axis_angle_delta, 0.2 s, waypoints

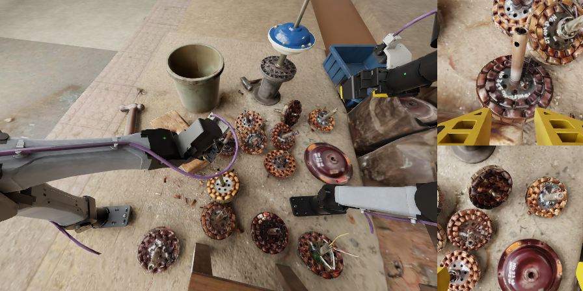R 277 -445 315, 46 -1 -89, 1 -100 1, 93. L 225 -22 148, 55 -47 -69, -69 -72 -6, 30. Camera -33 -5 617, 45 -5 -89, -5 -100 3

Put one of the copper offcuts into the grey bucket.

right position: 0.0 0.0 0.0
left position: -3.1 6.5 0.5; rotation: 0.65 0.71 0.25 19.9; gripper: 2.7
